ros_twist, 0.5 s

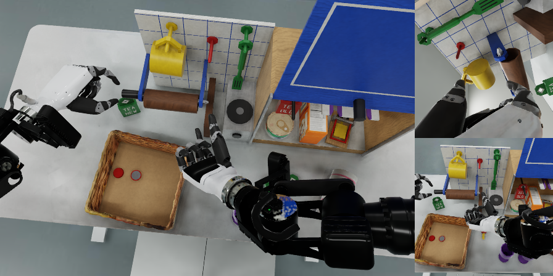R 403 30 173, 95 31 1, -13 42 -90, 56, tips -3 130 205, 0 188 209, -19 118 166, -41 124 160, -62 131 156. L 458 227 153, 29 -74 -60, 91 2 42, 30, tips 13 119 201, 14 168 216, 27 115 170, 49 119 164, 70 124 158. Camera 176 0 757, 32 3 -95, 13 -99 1

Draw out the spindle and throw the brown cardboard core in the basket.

right_twist: {linear: {x: 0.027, y: 0.028, z: -0.064}, angular: {x: -0.56, y: -0.11, z: 0.39}}
right_gripper: {position: 0.062}
right_thumb: {thumb_x: 0.000, thumb_y: -0.002, thumb_z: 0.001}
right_index: {index_x: 0.000, index_y: 0.002, index_z: -0.001}
right_middle: {middle_x: 0.000, middle_y: 0.000, middle_z: 0.000}
right_ring: {ring_x: 0.000, ring_y: 0.000, ring_z: 0.000}
right_little: {little_x: 0.000, little_y: 0.000, little_z: 0.000}
left_twist: {linear: {x: 0.000, y: 0.000, z: 0.000}, angular: {x: 0.00, y: 0.00, z: 0.00}}
left_gripper: {position: 0.036}
left_thumb: {thumb_x: 0.000, thumb_y: 0.000, thumb_z: 0.000}
left_index: {index_x: 0.000, index_y: 0.000, index_z: 0.000}
left_middle: {middle_x: 0.000, middle_y: 0.000, middle_z: 0.000}
left_ring: {ring_x: 0.000, ring_y: 0.000, ring_z: 0.000}
left_little: {little_x: 0.000, little_y: 0.000, little_z: 0.000}
